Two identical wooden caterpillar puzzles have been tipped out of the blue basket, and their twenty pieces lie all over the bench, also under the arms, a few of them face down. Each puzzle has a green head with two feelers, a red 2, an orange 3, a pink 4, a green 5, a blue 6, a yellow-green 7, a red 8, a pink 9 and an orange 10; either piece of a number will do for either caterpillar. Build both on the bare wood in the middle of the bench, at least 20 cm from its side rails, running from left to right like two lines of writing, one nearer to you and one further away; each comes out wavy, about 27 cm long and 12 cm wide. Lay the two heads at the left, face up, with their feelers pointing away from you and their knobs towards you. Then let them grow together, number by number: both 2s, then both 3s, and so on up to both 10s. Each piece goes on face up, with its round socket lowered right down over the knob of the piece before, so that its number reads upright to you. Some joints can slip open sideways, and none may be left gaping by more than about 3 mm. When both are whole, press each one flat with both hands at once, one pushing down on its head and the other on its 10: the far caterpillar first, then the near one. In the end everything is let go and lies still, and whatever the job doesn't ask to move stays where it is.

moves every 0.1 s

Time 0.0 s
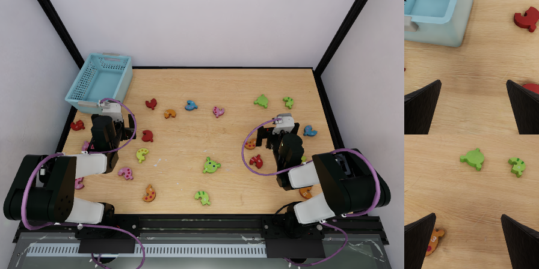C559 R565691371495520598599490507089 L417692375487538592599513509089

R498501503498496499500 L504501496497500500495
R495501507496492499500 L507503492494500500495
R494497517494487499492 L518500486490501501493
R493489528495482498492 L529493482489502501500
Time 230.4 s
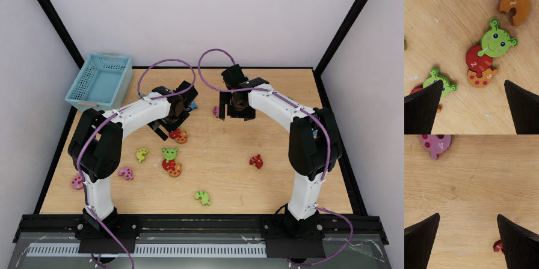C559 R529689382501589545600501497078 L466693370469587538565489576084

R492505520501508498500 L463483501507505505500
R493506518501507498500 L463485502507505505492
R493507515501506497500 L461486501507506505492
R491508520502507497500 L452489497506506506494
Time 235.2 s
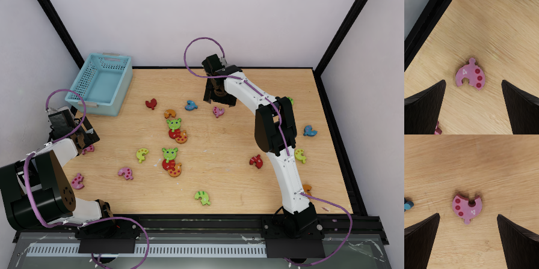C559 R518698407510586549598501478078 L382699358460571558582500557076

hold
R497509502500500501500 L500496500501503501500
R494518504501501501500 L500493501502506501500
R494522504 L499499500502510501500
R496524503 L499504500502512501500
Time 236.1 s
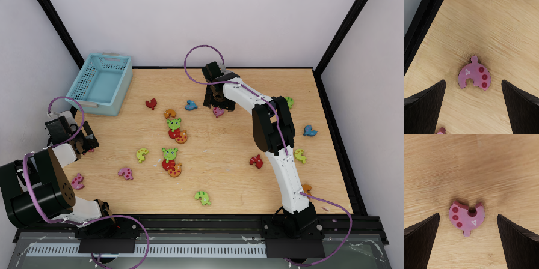C559 R517707407510586549597501478078 L381703357466571562588500548076

R497508502 L500511503
R498508500 L500509503
R499507499499500500500 L501511501
R499506499 L501510501
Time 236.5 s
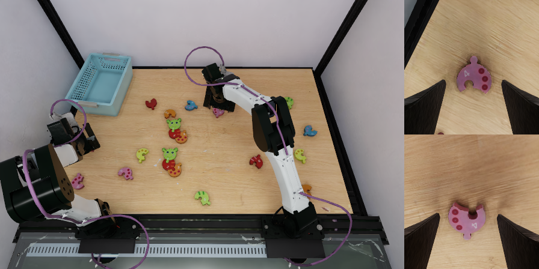C559 R517708407510586550597501478078 L381706357467571562588500547076

R499505499 L500508502
R498505500 L500509501
R498505499 L501510501
R499505499 L501510500
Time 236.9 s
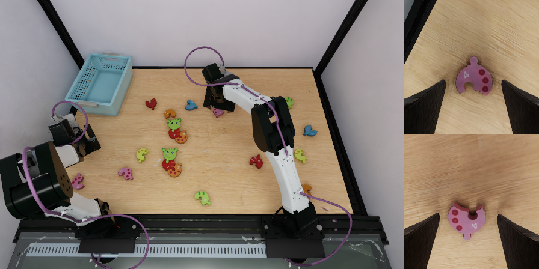C559 R517708407510586549597501478078 L381708357466570563588500547076

R498504500 L502509500499500499500
R498504500 L501506500
R499503499 L501503501
R498502500 L501503501
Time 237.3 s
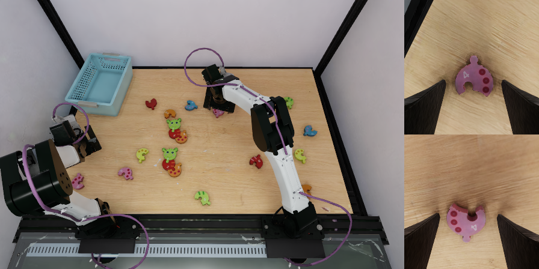C559 R517710407511587549597501477078 L381709357467570563588500547076

R498499500 L501503500
R498498501 L501503500
R498498501 L501503500
R498498501 L501502501
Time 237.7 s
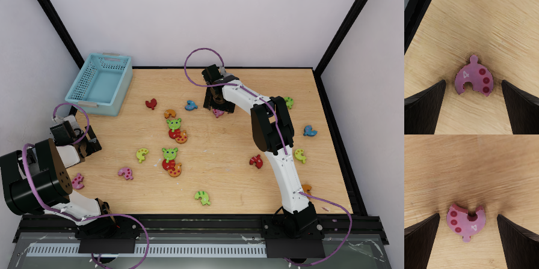C559 R517710407511587549597501477078 L382710357467571562588500547076

R499498501
R499498501
R499498501
R498498501
R499498501
R499498501
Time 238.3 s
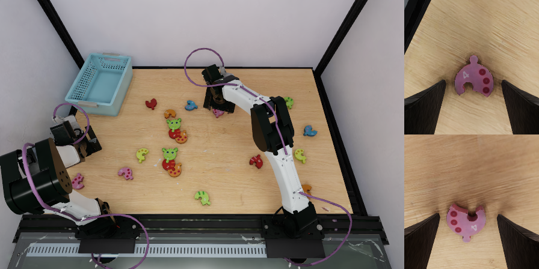C559 R517710407511587549597501477078 L382710357467571562588500547076

R499498501500500500460
R498498501500500500460
R499499500500500500471
R500501498499500499489
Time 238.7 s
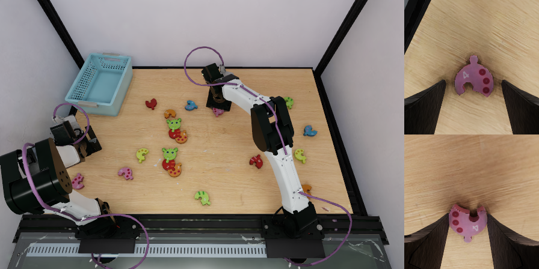C559 R517709408510586550597502477049 L382710357467571562588500547076

R501502496499500499489
R501502496499500499489
R501502497
R501502497
R502492498
R502483498501500500490
R501463501504500502490
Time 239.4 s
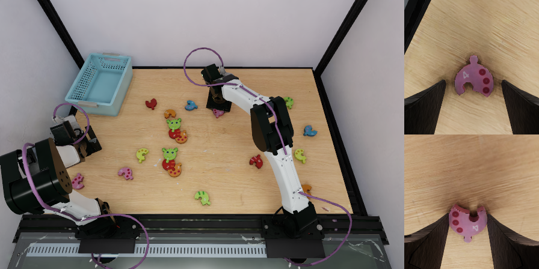C559 R517710406511587548597500477049 L382710357467571562588500547076

R498441505508500504490
R496434508511499506490
R493429512513498507490
R488438511514493508490
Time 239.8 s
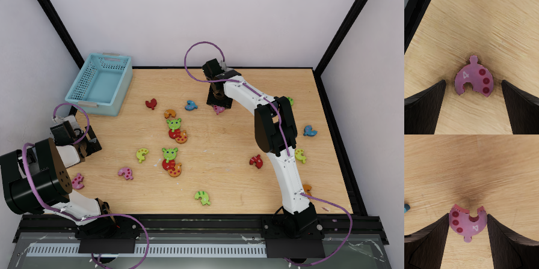C559 R517701407509586551597503478049 L382710357467571562588500547076

R486453507512488507490
R483465498510481506490
R483471491509475505490
R482471487509472505490
